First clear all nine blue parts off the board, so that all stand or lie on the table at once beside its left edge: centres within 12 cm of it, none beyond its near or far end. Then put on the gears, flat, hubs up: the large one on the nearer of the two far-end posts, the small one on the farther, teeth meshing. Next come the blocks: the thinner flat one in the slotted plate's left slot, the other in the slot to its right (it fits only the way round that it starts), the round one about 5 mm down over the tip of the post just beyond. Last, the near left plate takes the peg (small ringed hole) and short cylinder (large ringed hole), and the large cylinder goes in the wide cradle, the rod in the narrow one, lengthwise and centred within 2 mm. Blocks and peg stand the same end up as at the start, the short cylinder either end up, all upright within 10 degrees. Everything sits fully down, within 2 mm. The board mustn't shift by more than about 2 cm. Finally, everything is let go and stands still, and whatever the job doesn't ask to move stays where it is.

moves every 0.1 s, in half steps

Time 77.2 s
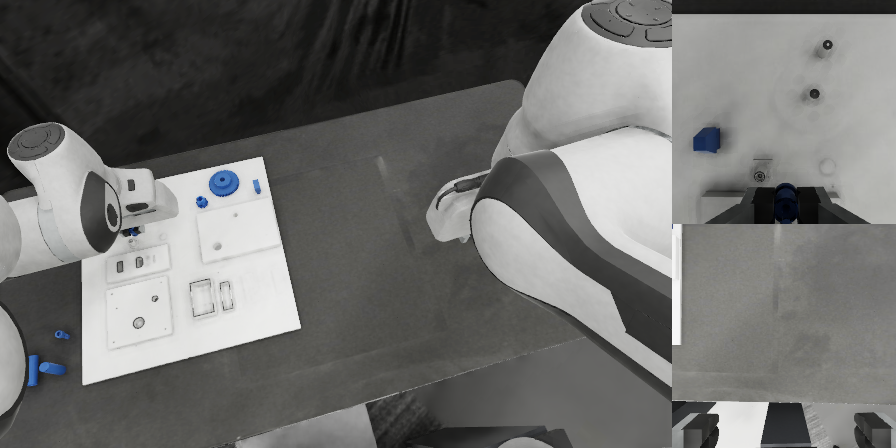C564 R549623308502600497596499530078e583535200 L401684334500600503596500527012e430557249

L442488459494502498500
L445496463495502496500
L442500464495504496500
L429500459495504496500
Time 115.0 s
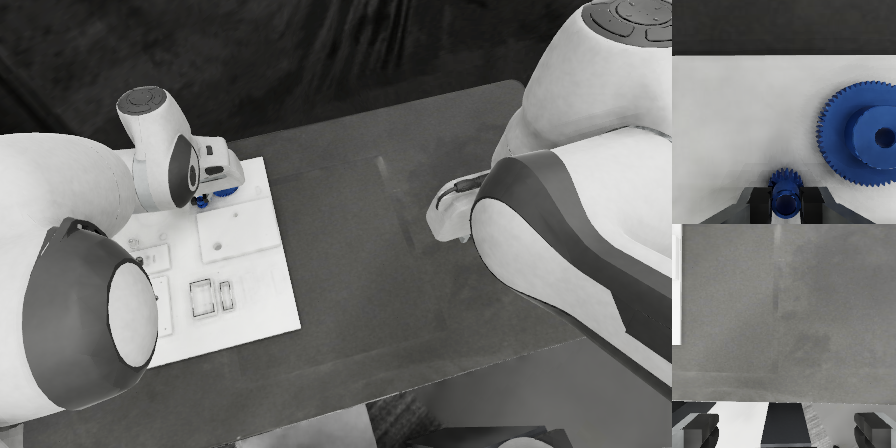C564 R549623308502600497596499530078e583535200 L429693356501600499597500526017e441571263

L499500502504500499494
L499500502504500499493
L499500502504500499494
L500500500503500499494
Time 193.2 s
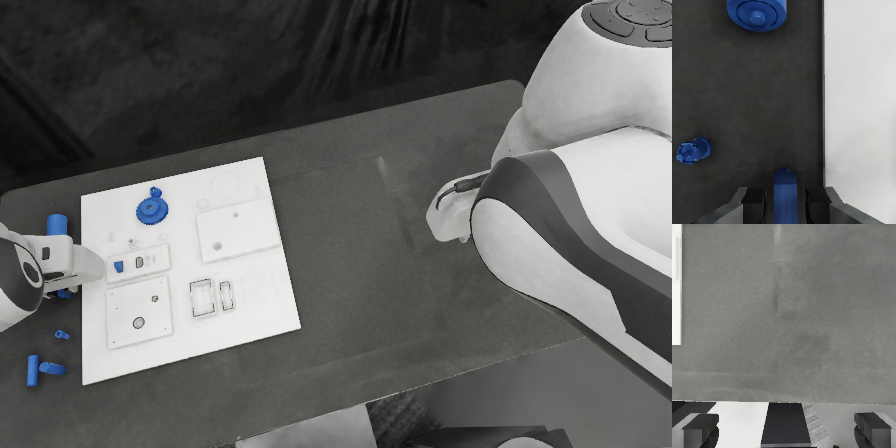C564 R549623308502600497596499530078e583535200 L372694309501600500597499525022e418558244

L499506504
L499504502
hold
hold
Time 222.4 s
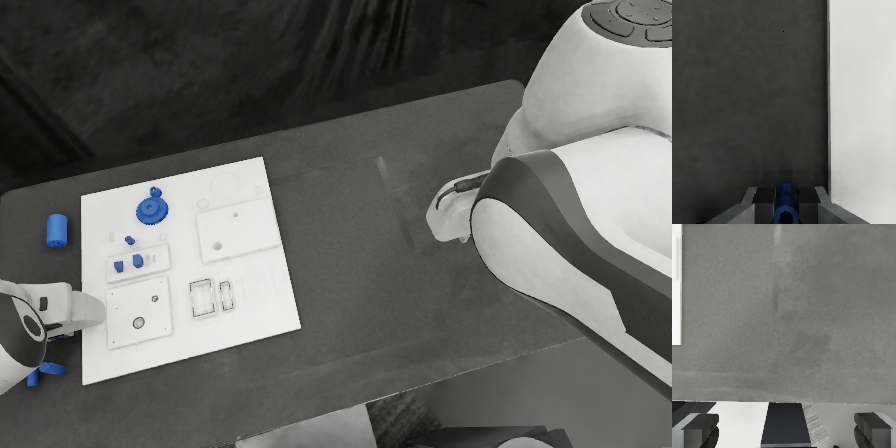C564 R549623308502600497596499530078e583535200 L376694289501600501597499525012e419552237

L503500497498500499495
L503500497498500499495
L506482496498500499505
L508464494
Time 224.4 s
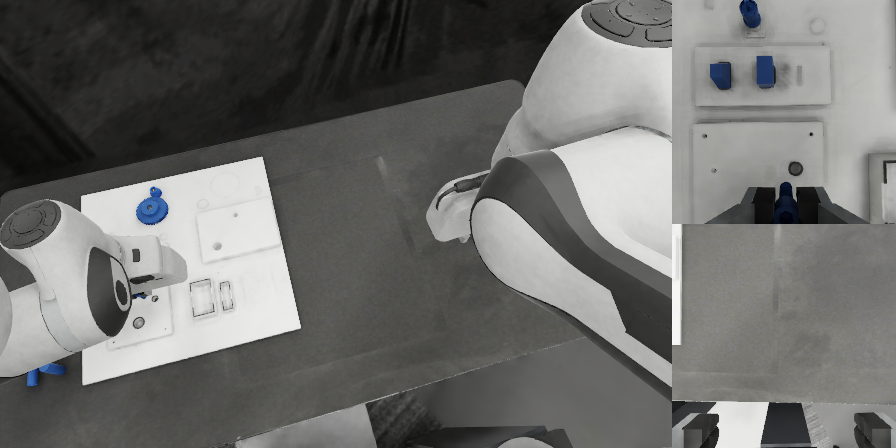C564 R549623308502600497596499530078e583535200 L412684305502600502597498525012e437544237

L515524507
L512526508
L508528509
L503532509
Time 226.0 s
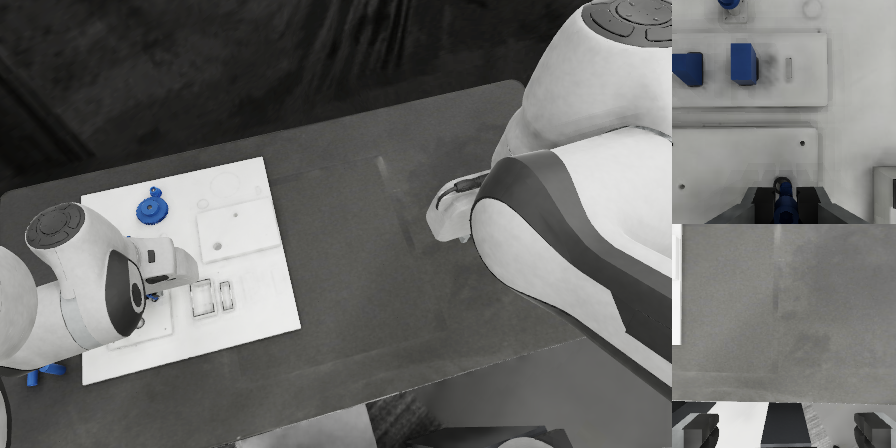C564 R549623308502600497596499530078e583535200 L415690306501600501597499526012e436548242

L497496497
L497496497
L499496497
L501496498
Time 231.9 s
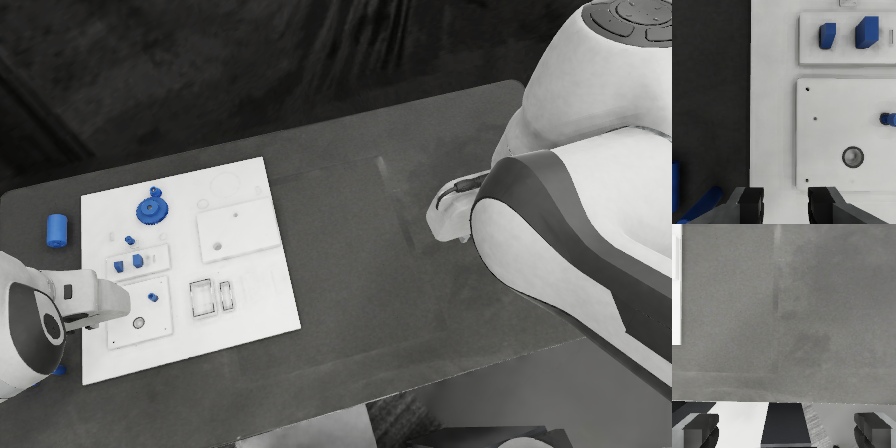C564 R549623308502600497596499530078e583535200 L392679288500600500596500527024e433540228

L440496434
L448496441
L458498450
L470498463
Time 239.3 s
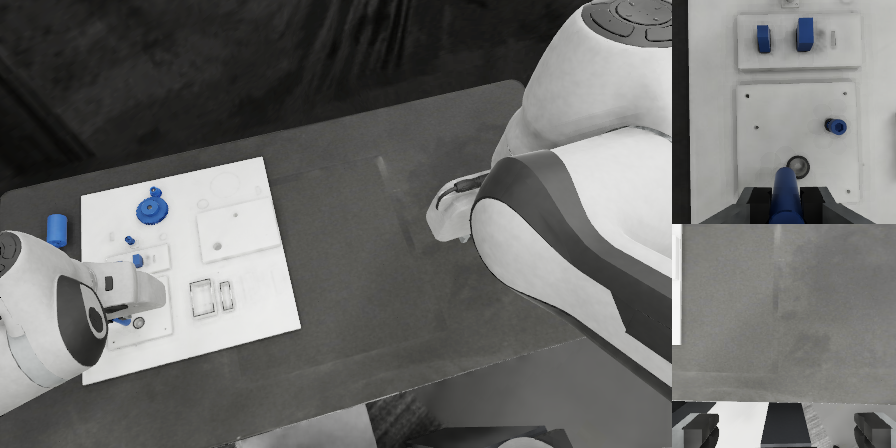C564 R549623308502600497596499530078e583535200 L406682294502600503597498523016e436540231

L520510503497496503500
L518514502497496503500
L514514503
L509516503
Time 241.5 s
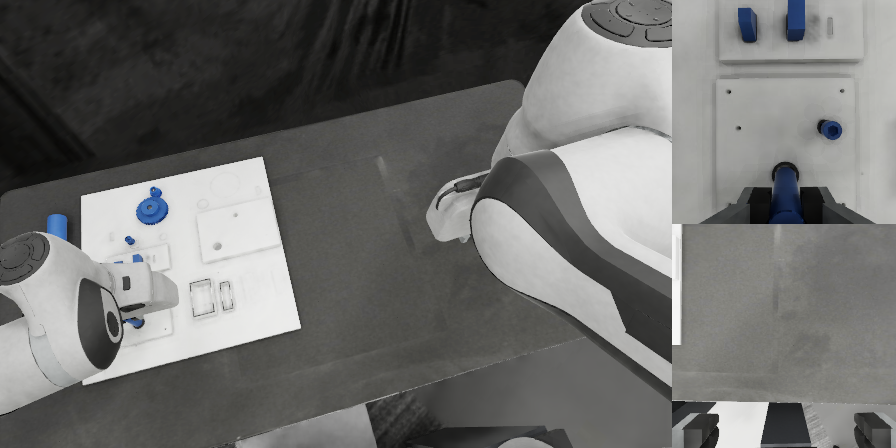C564 R549623308502600497596499530078e583535200 L409686294500600501597500525016e436543235

L500508500
L500508500
L500506500
hold
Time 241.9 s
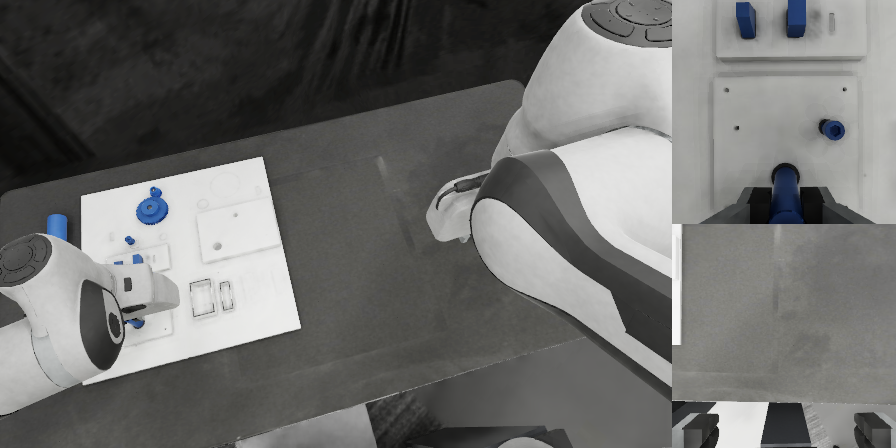C564 R549623308502600497596499530078e583535200 L409687294500600501597500525016e436543236

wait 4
L500502500
L500504500
L500506500
L500506500
L500508500
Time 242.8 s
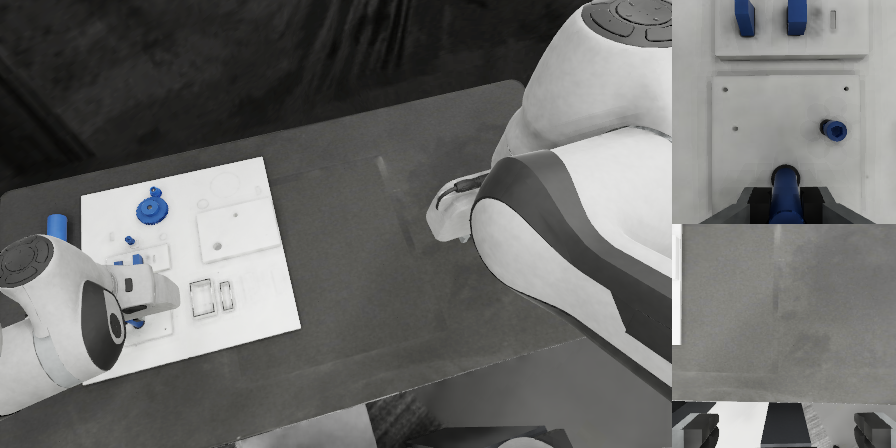C564 R549623308502600497596499530078e583535200 L409688294500600501597500525016e435544236

L500508500
L500506500
hold
hold
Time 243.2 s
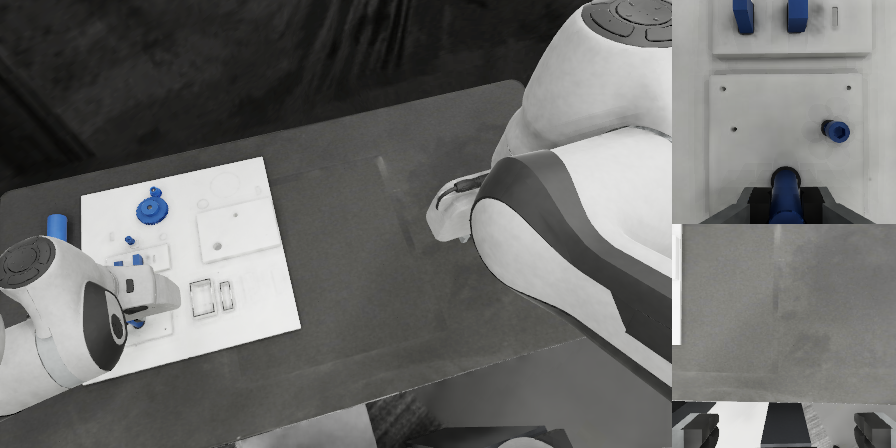C564 R549623308502600497596499530078e583535200 L409689294500600501597500525016e435544237

hold
hold
L502500501499500497514
L502500501499500497513
L502500501499500497511
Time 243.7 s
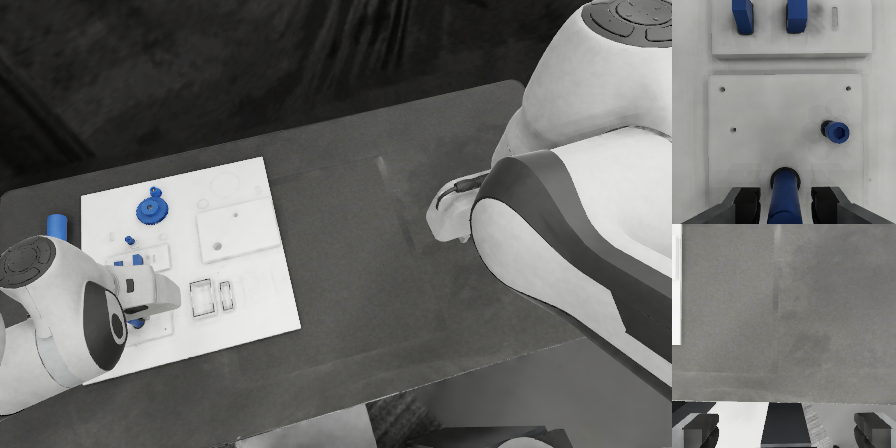C564 R549623308502600497596499530078e583535200 L409689295500600501597500525028e435545237

hold
hold
hold
L501482496
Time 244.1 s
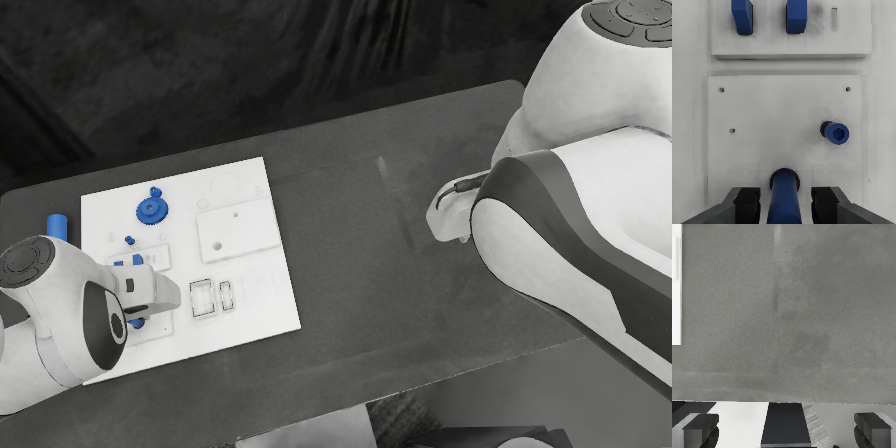C564 R549623308502600497596499530078e583535200 L409689295500600501597499526028e435544237

L502464494
L496430501
L492400506
L471408524
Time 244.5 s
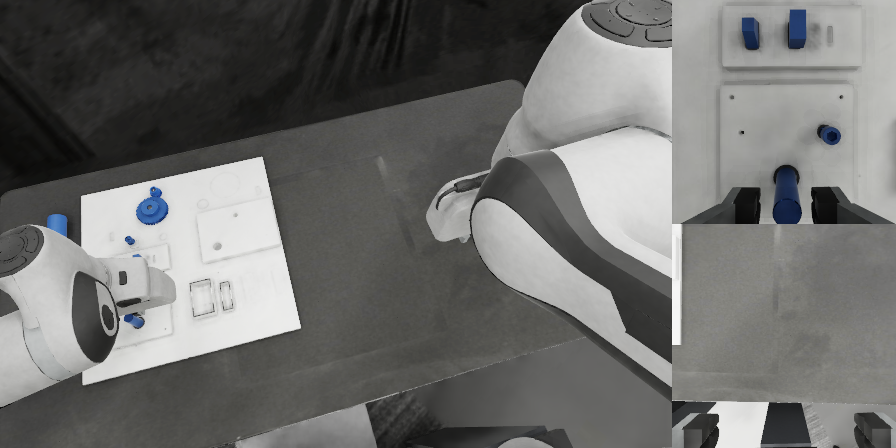C564 R549623308502600497596499530078e583535200 L408683296501600500597499526028e436542234

L453428539
L437456549
L450482536
L446496541
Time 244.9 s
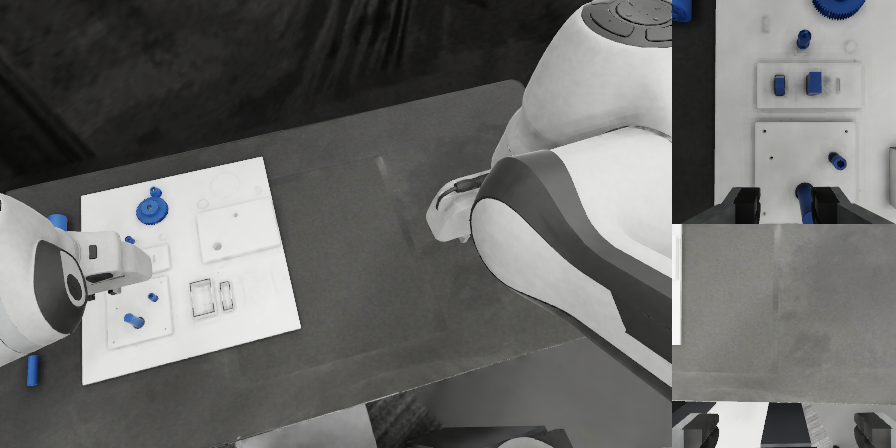C564 R549623308502600497596499530078e583535200 L400675303501600502597499526028e436540231

L444504549
L434506560
L446506549
L442508552
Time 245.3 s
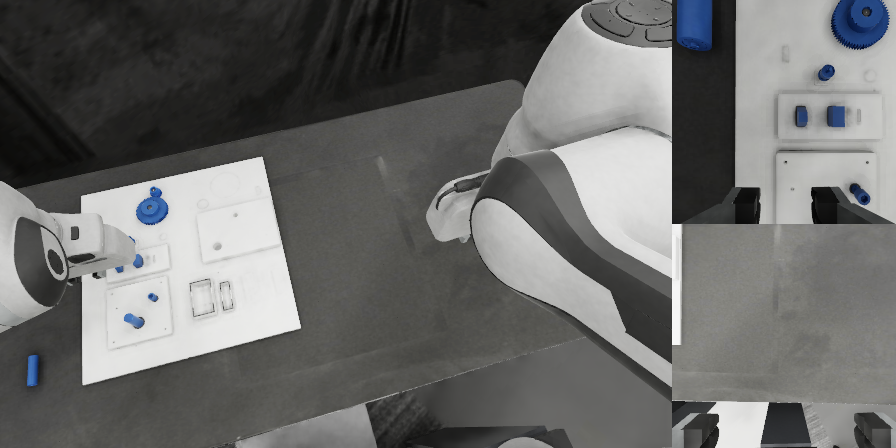C564 R549623308502600497596499530078e583535200 L393675310501600502597499526028e432544235

L439508556
L430506563
L446504549
L442504554498502499515
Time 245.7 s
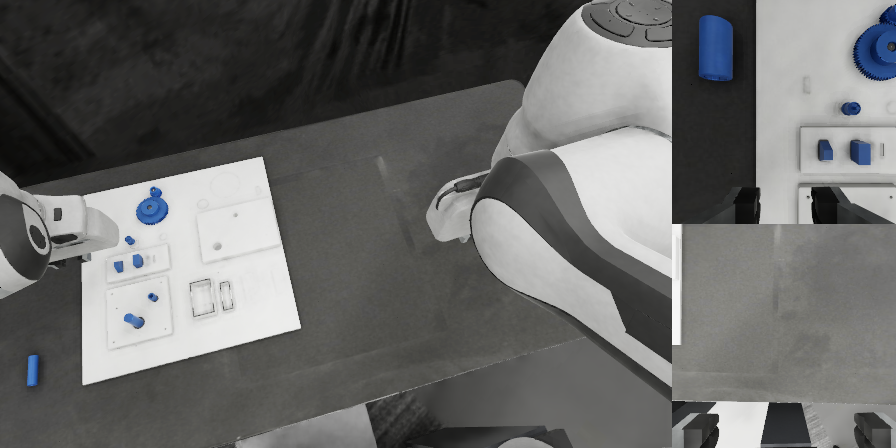C564 R549623308502600497596499530078e583535200 L384675317501600501597499526031e428548239

L439504558498502499515
L430504565498502499510
L445504551
L442510554
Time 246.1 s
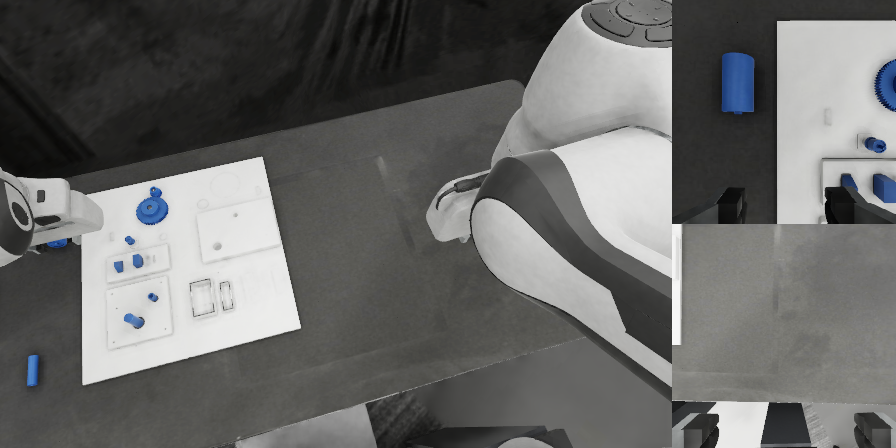C564 R549623308502600497596499530078e583535200 L376675324501600501597499526043e424554243

L438514559
L432514566
L429522567
L435528563
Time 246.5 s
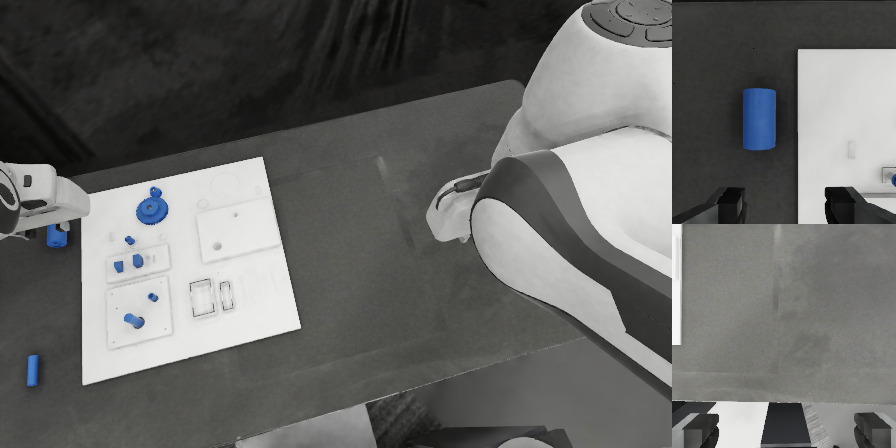C564 R549623308502600497596499530078e583535200 L368677332501600501597499526043e420561248

L444532555
L458526543
L470526534
L478524527
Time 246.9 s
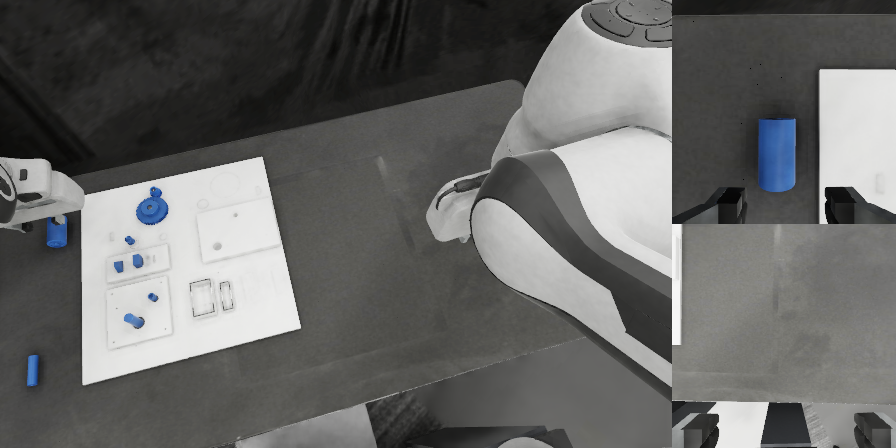C564 R549623308502600497596499530078e583535200 L362682337501600501597499526043e417568252

L482520521
L485518518
L487514515
L487508513
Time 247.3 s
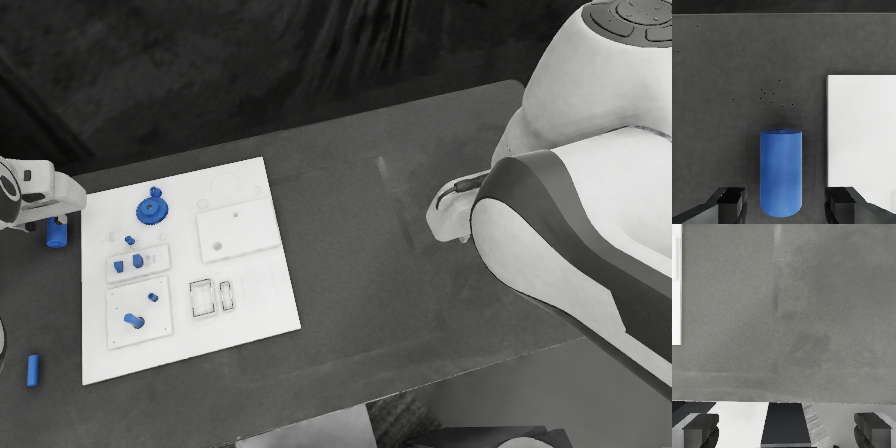C564 R549623308502600497596499530078e583535200 L361686339501600501597499526043e416572254

L491508509
L493508508
L494508506
L496506507
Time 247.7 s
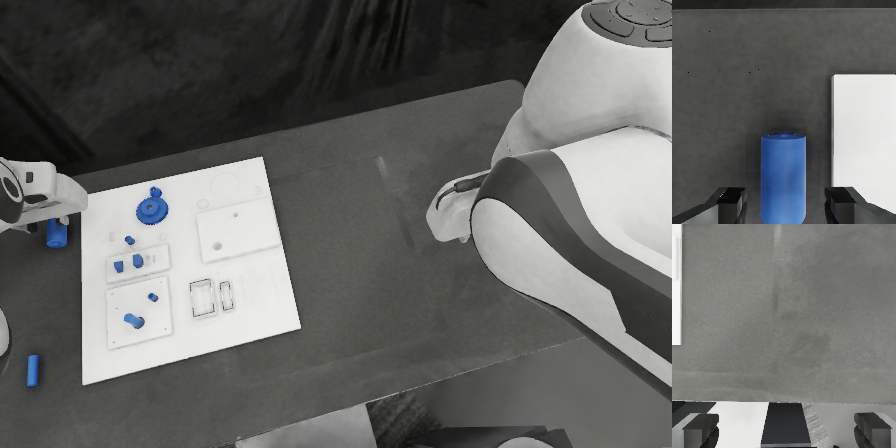C564 R549623308502600497596499530078e583535200 L360688339501600501597499526043e415574254

L494500506
L494496506
L494494506
L496494507
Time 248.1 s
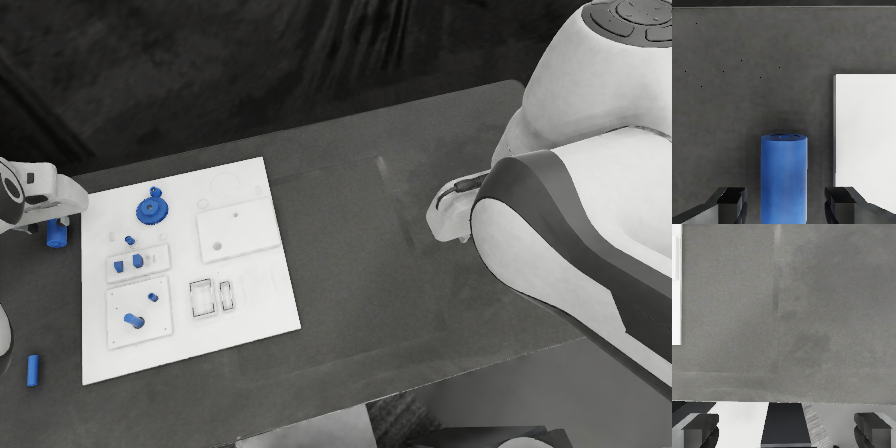C564 R549623308502600497596499530078e583535200 L360688339501600501597499526043e415574255

L496494507
L496496505
L497498503
hold
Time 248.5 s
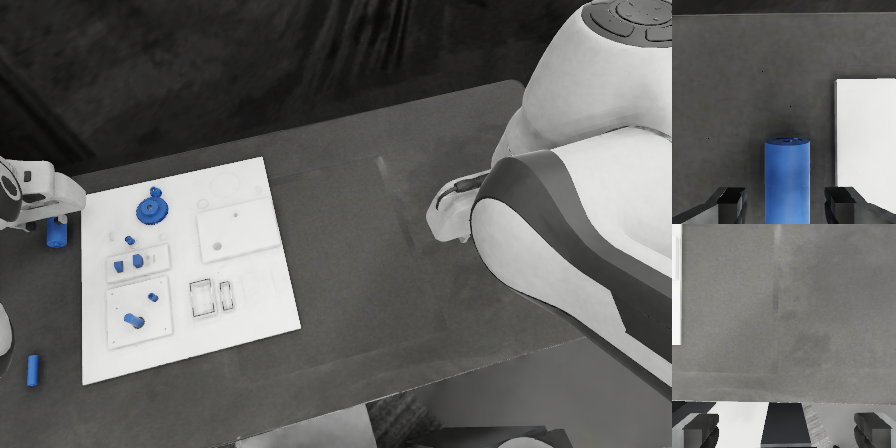C564 R549623308502600497596499530078e583535200 L359688340501600501597499525043e415575255

hold
hold
hold
hold
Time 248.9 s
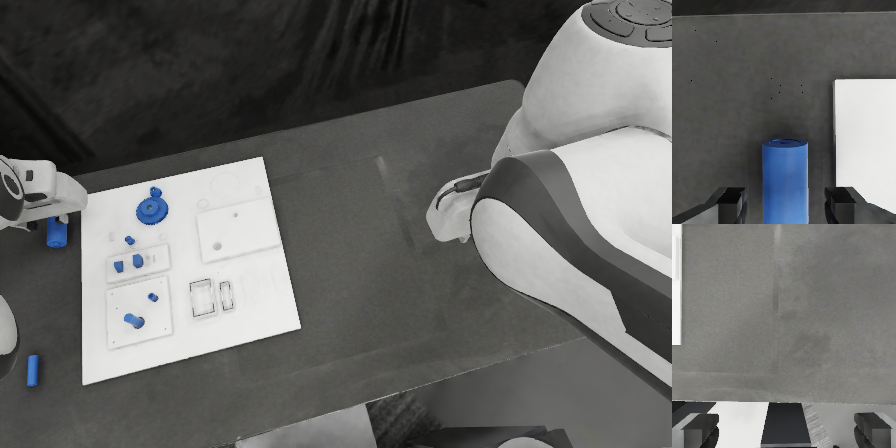C564 R549623308502600497596499530078e583535200 L360688340501600501597499525043e415575255

L501512498
L501522498
L500526500
L499528502
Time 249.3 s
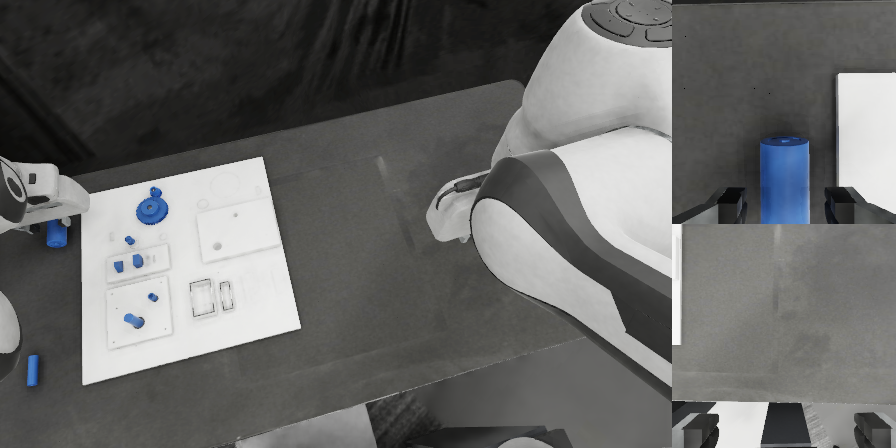C564 R549623308502600497596499530078e583535200 L360690340502600500597499525043e415576256

L499526504
L499524504
L498520506
L498520506
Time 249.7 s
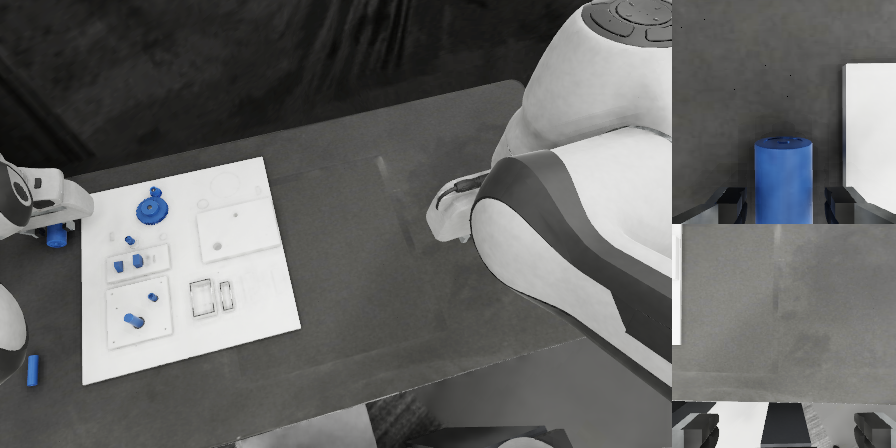C564 R549623308502600497596499530078e583535200 L360694339502600498597498525043e415578256

L498520506505500504500
L498514506505500504500
L498510506505500504500
L496504505505500504500
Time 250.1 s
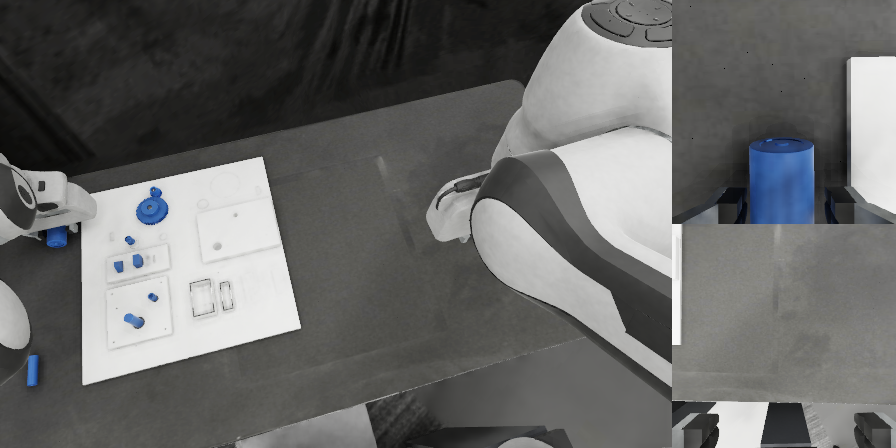C564 R549623308502600497596499530078e583535200 L360695339502600498597498525043e414579257

L496502507505500504500
L496500507505500504500
L497502503
hold
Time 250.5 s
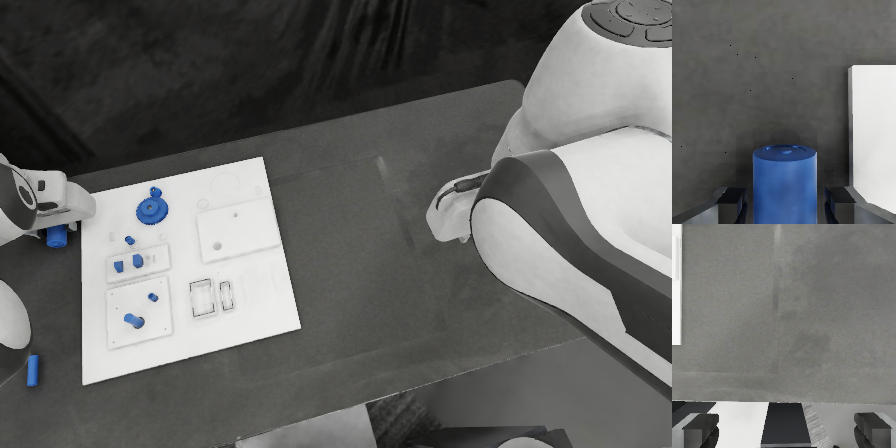C564 R549623308502600497596499530078e583535200 L360695340501600500597499525043e414579257

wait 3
L503498497
L503498497
L503498497
L503498497
L503498497
hold
hold
L501496498500500500495
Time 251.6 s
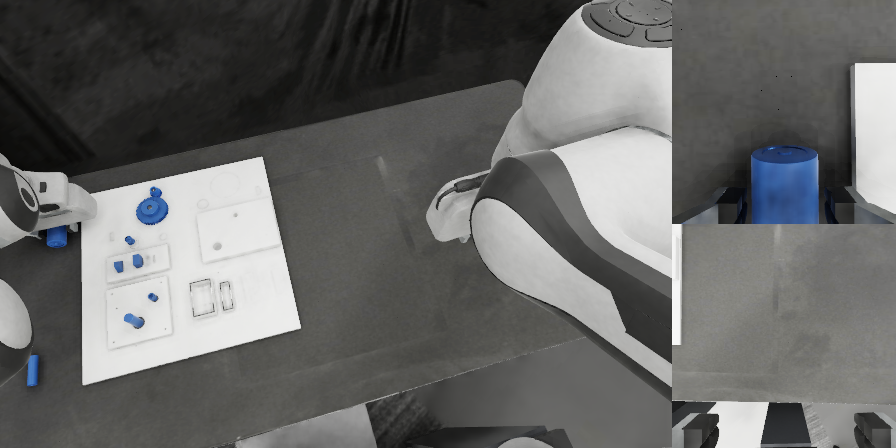C564 R549623308502600497596499530078e583535200 L360696340501600501597499525042e414580257

L501496498500500500495
L501496498500500500491
L501496498500500500491
L501496498500500500495
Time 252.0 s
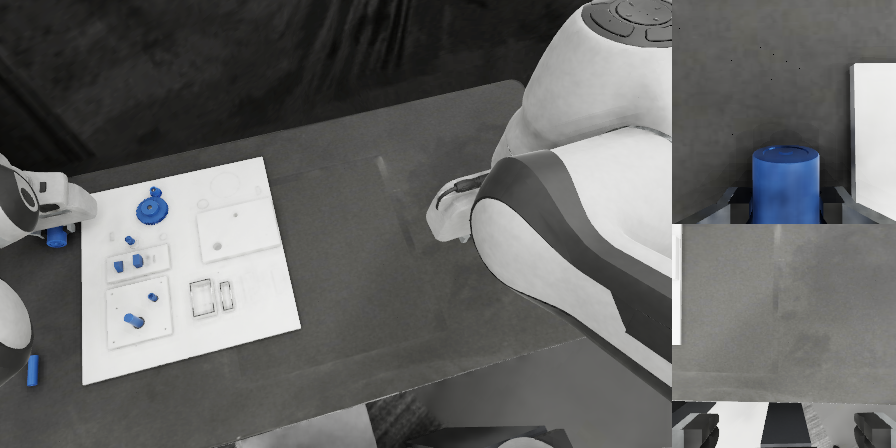C564 R549623308502600497596499530078e583535200 L360696340501600501597499525033e414580257

L500496500500500500491
L500498500500500500495
L500498500500500500495
L503482499500500500495
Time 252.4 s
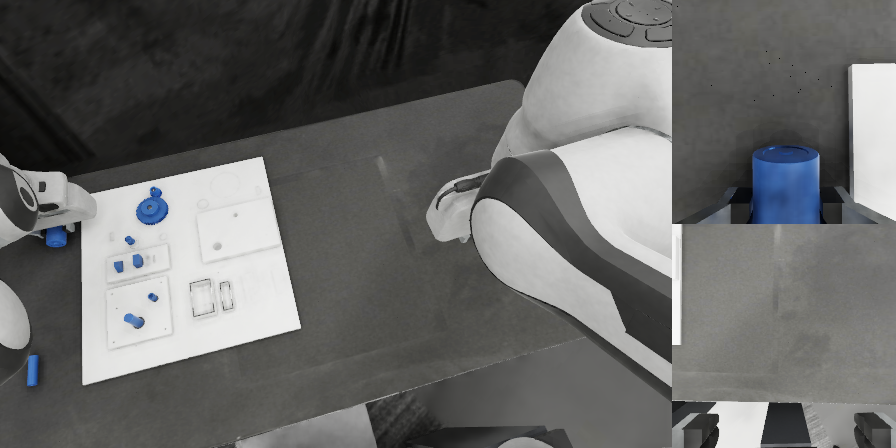C564 R549623308502600497596499530078e583535200 L360695340501600501597499525032e415579257

L504464495500500500506
L523434489
L540410480
L565416469
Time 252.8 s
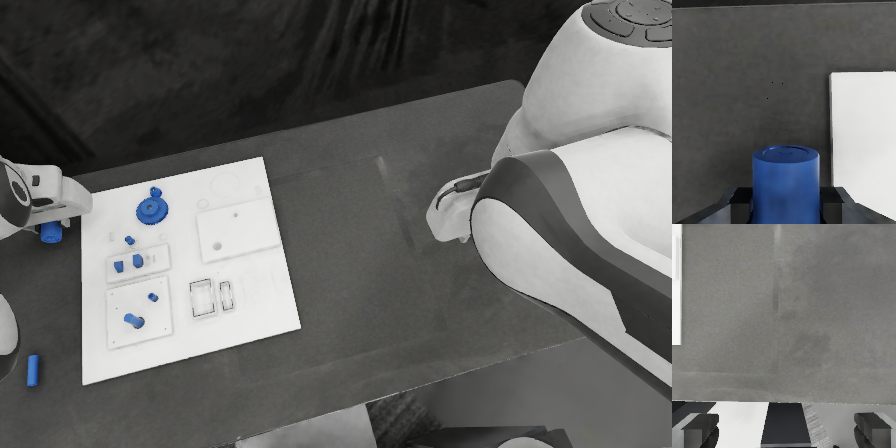C564 R549623308502600497596499530078e583535200 L362688339500600502597500524033e417573255

L583428460
L594446453
L572468461
L571482458
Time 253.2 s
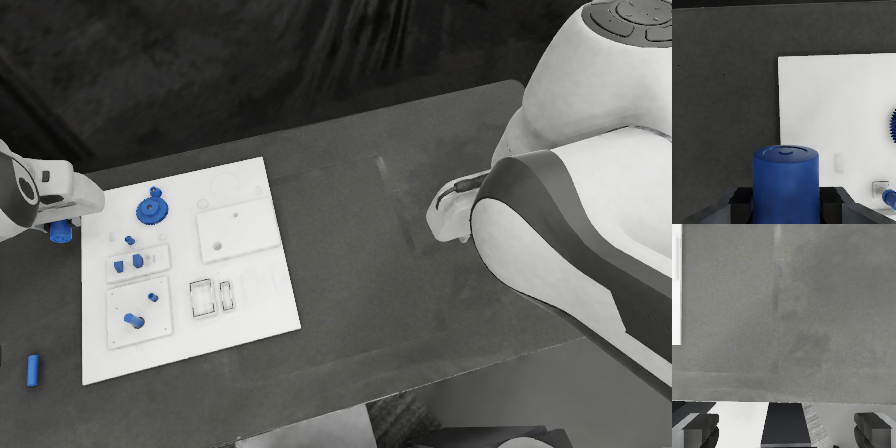C564 R549623308502600497596499530078e583535200 L374680335501600501597499523032e423562250

L573490457
L580492455
L566492465
L571492465
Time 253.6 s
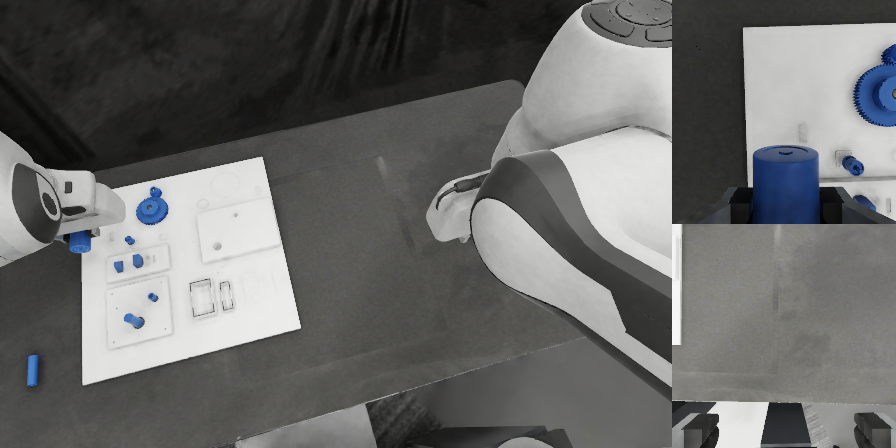C564 R549623308502600497596499530078e583535200 L384679329501600501597499523032e427556247

L573492463
L581494460
L564494467
L568492466
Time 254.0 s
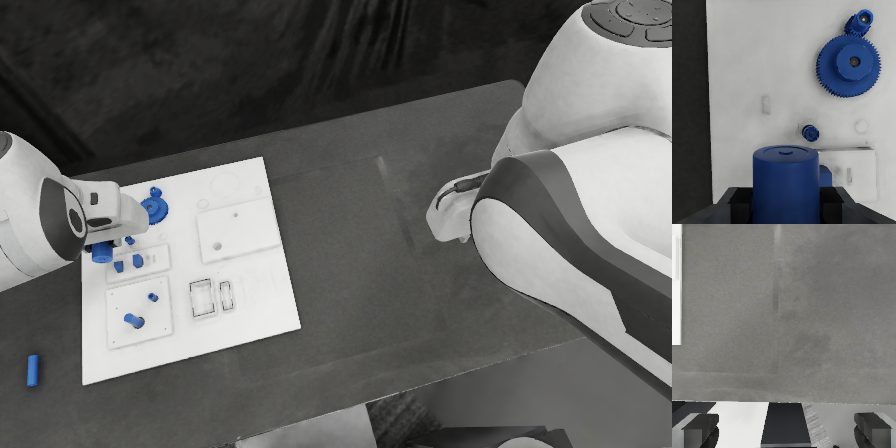C564 R549623308502600497596499530078e583535200 L395679324501600500597499523032e432551244

L571492465
L580494461500494500500
L565494471
L567494470
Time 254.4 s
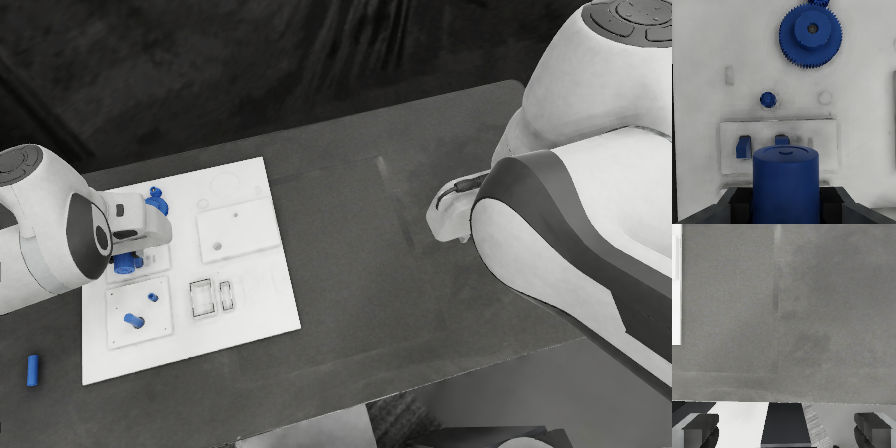C564 R549623308502600497596499530078e583535200 L406679319502600500597498523033e436547241

L570494468
L577494465
L562494472
L566494472
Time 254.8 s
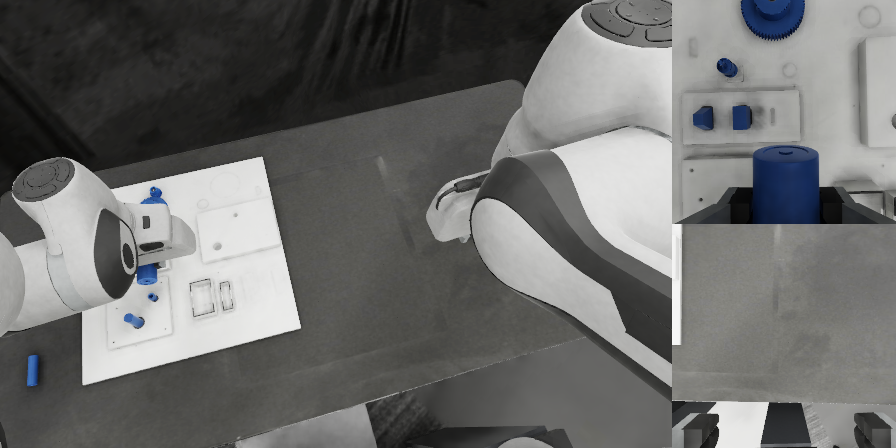C564 R549623308502600497596499530078e583535200 L417679314502600500597498523033e440544238

L569496470
L578498467501494503500
L561498476
L558504477
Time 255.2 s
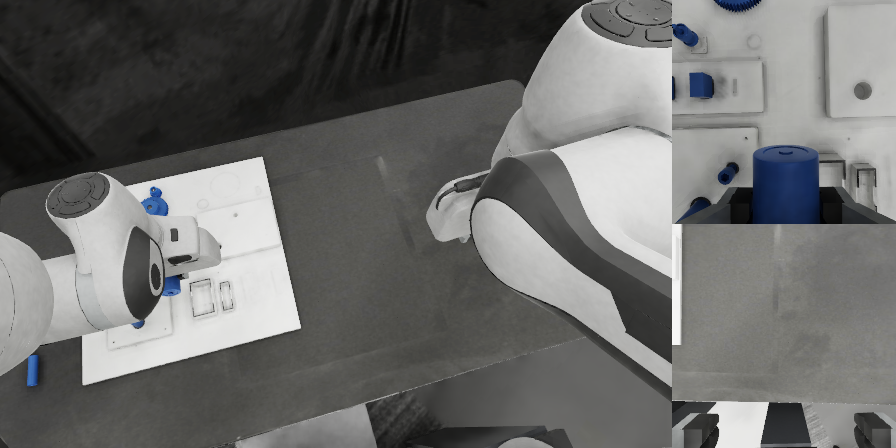C564 R549623308502600497596499530078e583535200 L427679309501600500597499524033e444542236

L551508479
L549512480
L540512486
L527518494
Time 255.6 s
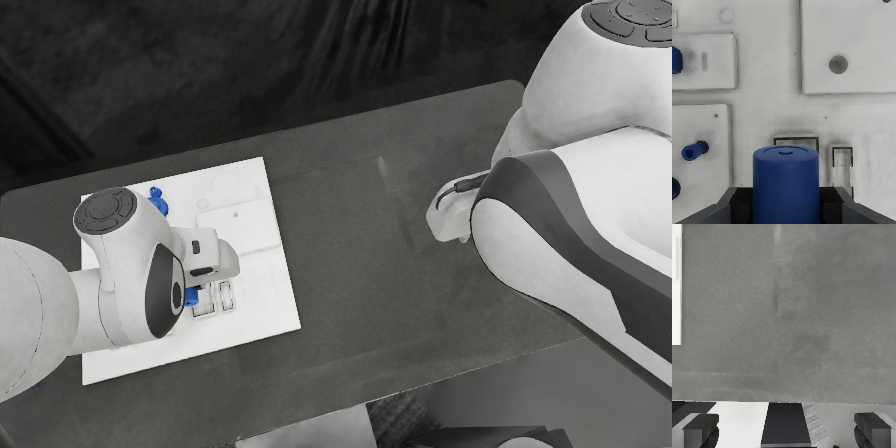C564 R549623308502600497596499530078e583535200 L435681306501600500597499524033e446541235

L515522501
L507524504
L504528508
L505530510
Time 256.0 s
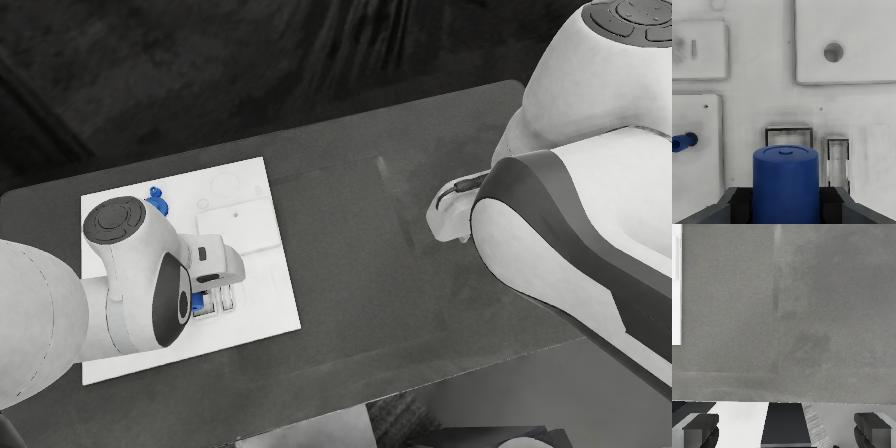C564 R549623308502600497596499530078e583535200 L436683304501600501597499524033e447541236

L504528512
L504528514
L501530515
L499530515
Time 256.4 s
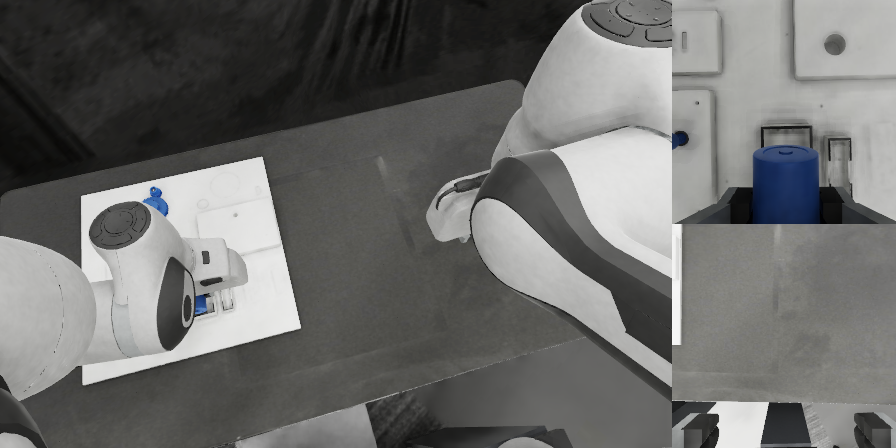C564 R549623308502600497596499530078e583535200 L437685304501600501597499524033e446543238

L499524516
L499520516
L498516518
L498514518
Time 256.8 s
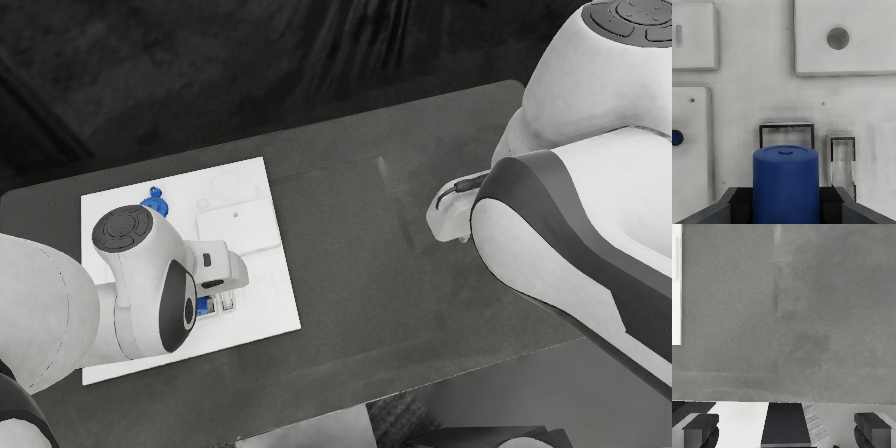C564 R549623308502600497596499530078e583535200 L437687303501600500597499524033e446543239

L498512518
L498512518
L498512518
L499510516
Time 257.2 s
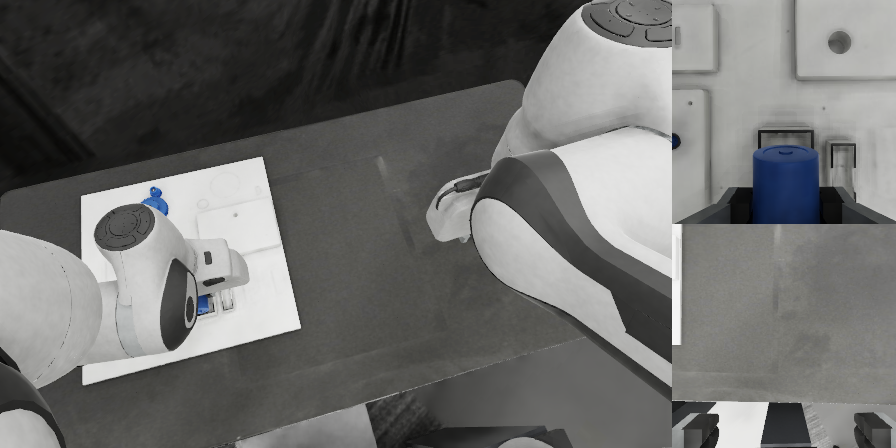C564 R549623308502600497596499530078e583535200 L437687305501600501597499525033e446544240

L498508512
L498504506
hold
L496498499
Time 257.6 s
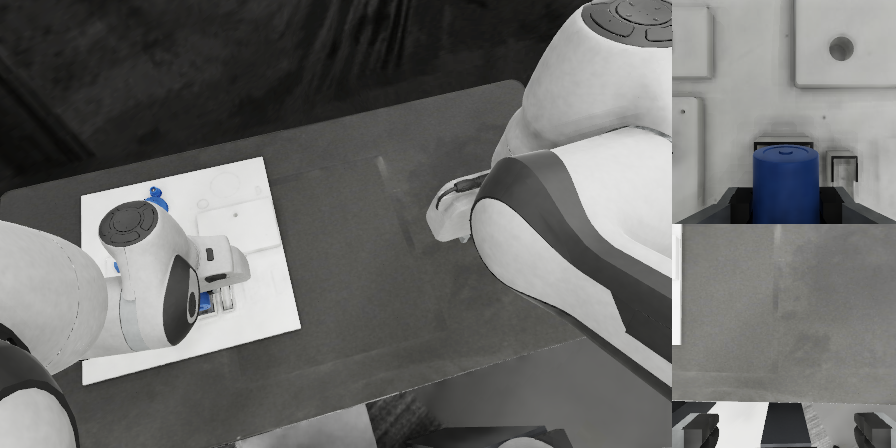C564 R549623308502600497596499530078e583535200 L437689306501600501597499526033e446545241

L499496497
L499496497
L501496498
L501496498
L501496498
L501496498
L501496498
L501496498
L501498498
L501502496
L501504496
L499506496
L499508496
L499510496
L501510496
L501510496
L501510496
L501510496
L501510496
L501510496
L501508498
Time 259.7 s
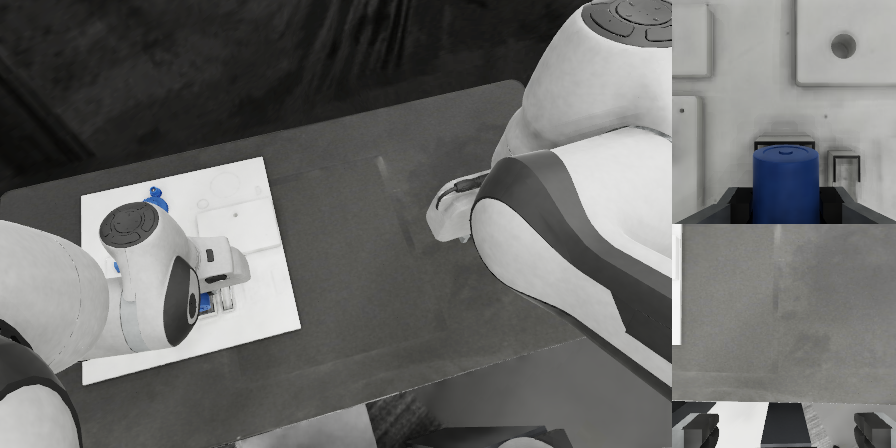C564 R549623308502600497596499530078e583535200 L437689306501600500597499526033e446546242

L501504498
L500502500
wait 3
L500502500
L500504500
L500508500
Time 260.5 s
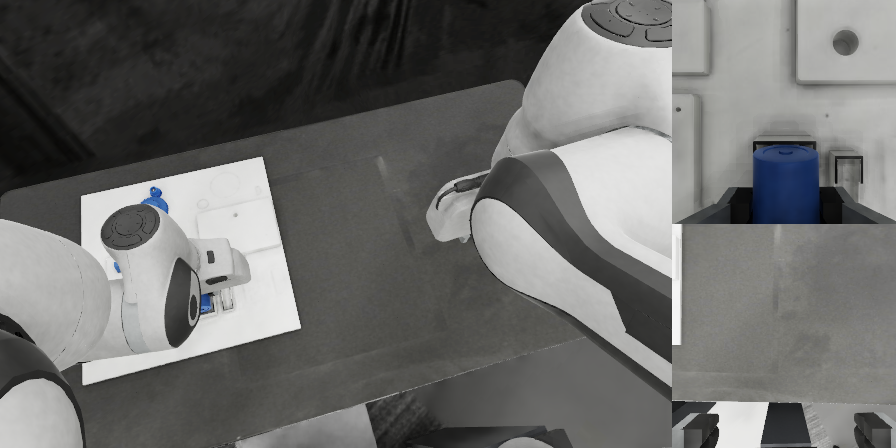C564 R549623308502600497596499530078e583535200 L437690306501600501597499526033e446546242

L500510500
L500512500
L499512502
L499510502
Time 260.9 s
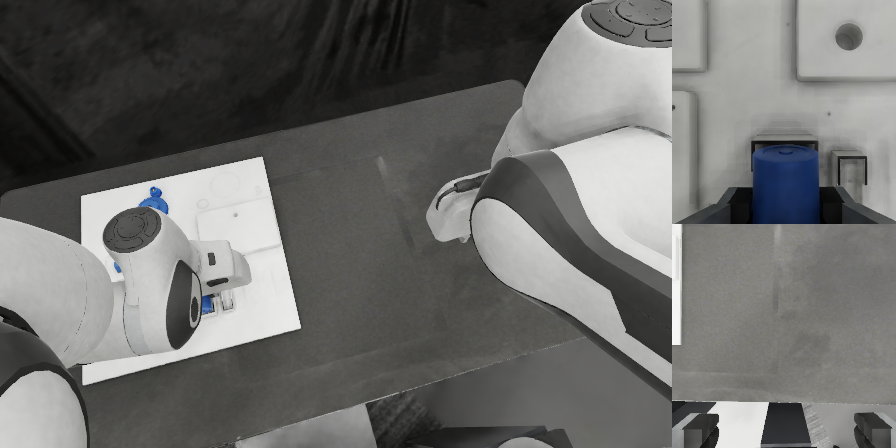C564 R549623308502600497596499530078e583535200 L437691305501600501597499526033e446547243

L499506502
L499504504
L499502504
L499502504
L499502504
L499502504
L499502504
L499502504
L499500504
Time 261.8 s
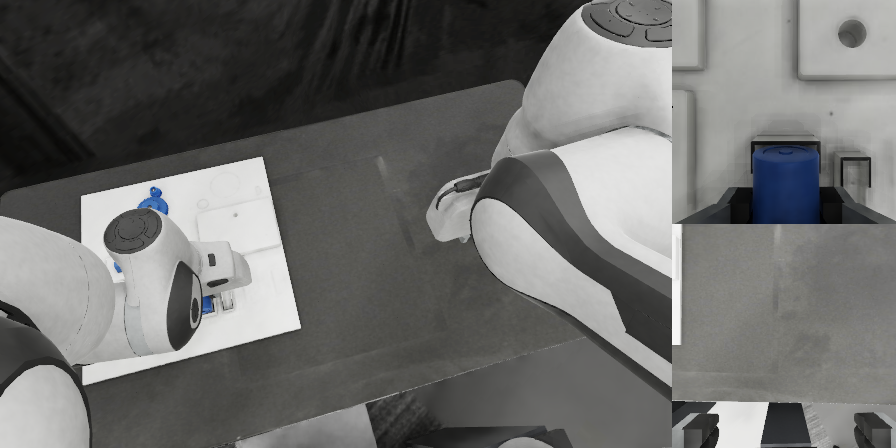C564 R549623308502600497596499530078e583535200 L437692305501600501597499526033e446547244

hold
hold
hold
L500500500498500499514
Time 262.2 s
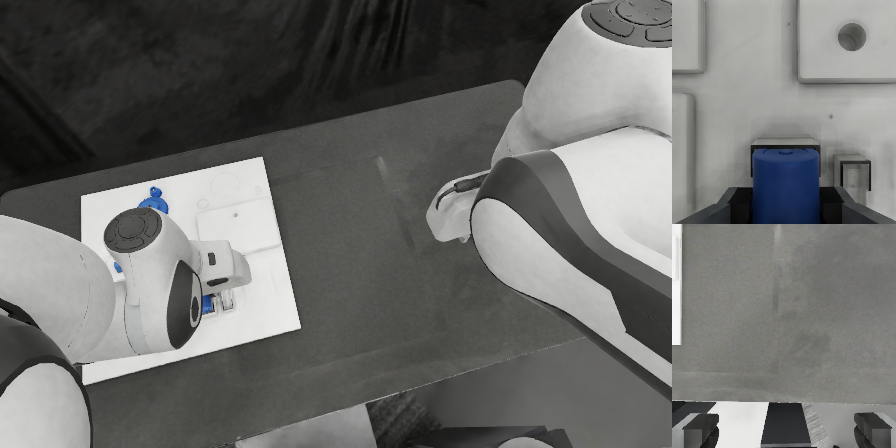C564 R549623308502600497596499530078e583535200 L437692306501600501597499526034e446547244

L500500500498500499508
L500500500498500499505
hold
hold
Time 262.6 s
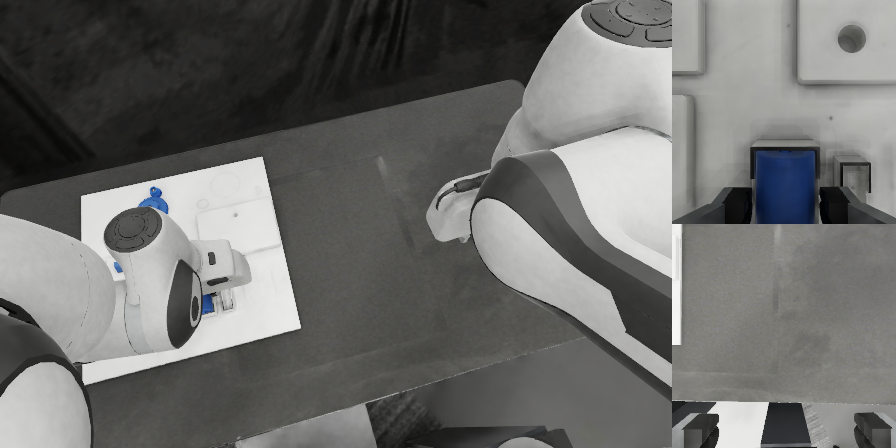C564 R549623308502600497596499530078e583535200 L437692306501600501597499526037e446547244

hold
hold
hold
L501482496
L502464494
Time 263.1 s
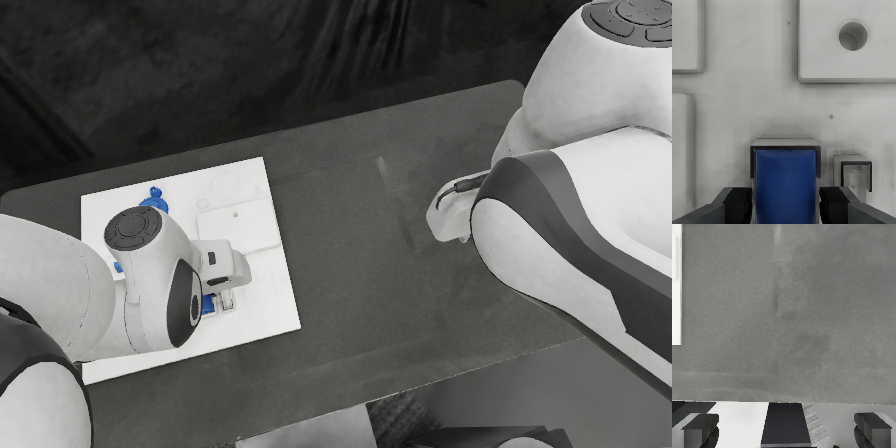C564 R549623308502600497596499530078e583535200 L437692306501600500597499526037e446547243

L491432491
L481402487
L456402475
L433416461
